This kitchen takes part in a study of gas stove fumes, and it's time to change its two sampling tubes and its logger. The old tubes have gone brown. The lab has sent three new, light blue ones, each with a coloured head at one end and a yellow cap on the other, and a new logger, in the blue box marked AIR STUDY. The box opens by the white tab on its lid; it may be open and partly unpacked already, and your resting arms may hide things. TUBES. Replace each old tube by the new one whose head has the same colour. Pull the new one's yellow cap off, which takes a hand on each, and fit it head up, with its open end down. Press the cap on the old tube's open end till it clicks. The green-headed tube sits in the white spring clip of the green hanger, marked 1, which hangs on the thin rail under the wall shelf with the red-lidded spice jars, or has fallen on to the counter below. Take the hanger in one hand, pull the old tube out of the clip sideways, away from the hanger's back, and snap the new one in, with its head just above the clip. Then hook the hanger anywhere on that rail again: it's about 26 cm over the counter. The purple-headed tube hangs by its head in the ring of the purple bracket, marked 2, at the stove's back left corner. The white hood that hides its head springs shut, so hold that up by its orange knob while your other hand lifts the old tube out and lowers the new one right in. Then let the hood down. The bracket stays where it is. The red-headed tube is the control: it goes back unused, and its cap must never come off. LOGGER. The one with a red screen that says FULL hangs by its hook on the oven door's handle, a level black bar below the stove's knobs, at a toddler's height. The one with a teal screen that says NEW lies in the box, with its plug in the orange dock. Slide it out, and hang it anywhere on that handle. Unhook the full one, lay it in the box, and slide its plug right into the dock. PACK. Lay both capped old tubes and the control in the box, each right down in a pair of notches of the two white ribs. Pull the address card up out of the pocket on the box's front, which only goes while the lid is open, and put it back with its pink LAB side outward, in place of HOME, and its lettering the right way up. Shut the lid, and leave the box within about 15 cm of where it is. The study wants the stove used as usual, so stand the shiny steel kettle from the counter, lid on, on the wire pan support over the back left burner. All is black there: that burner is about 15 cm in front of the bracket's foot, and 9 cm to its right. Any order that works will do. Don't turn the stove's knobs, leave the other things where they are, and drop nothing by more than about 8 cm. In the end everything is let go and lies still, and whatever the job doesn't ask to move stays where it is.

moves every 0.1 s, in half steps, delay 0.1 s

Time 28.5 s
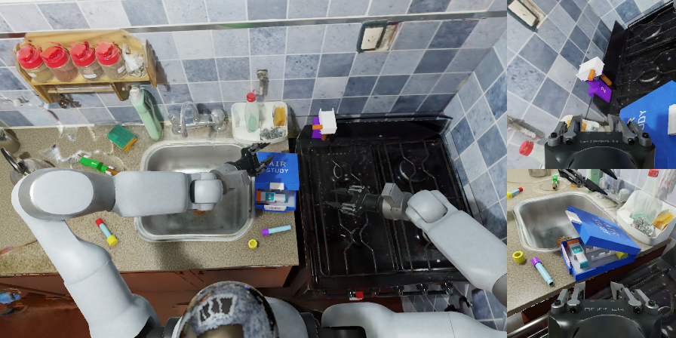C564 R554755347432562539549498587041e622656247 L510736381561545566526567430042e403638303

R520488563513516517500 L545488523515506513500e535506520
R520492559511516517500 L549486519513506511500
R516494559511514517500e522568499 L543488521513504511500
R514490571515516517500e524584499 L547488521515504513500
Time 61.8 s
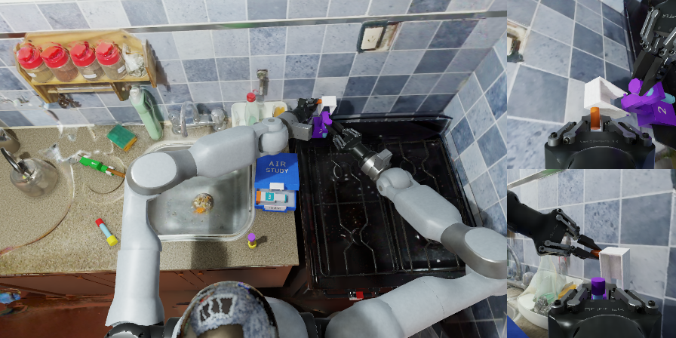C564 R555745411440504580580500560022e623691280 L548736427556542571502586448016e431676327

R498518498
R498516500
R496510500
R496506500e500510498
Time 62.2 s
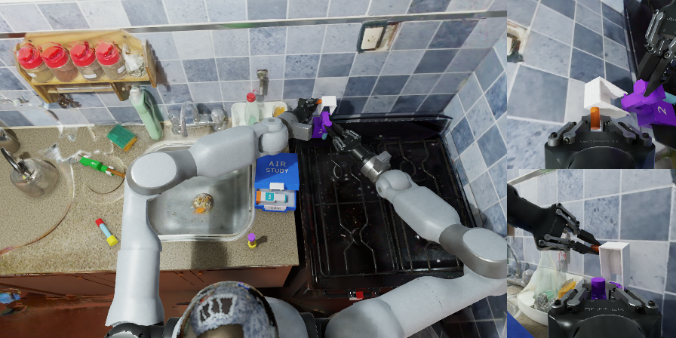C564 R555747411441504580580500560022e623693281 L548736427556542571502586448016e431676327

R498504500e500510498
R498504498
R498504498
R498504498
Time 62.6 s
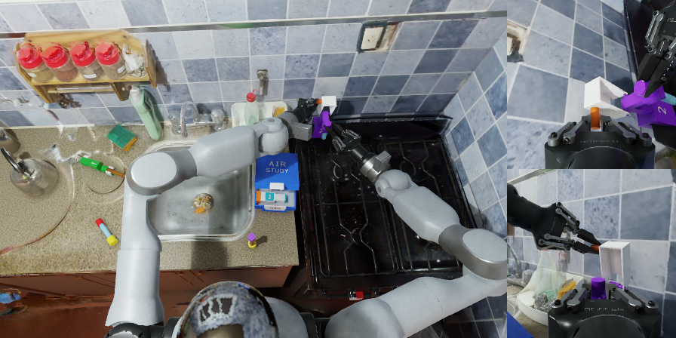C564 R555747411440504580580500560022e623694280 L548736427556542571502586448016e431676327

R498504498
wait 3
R500502500500500500521
R500502500500500500521
R500500500500500500518
R500496502502500500505
hold
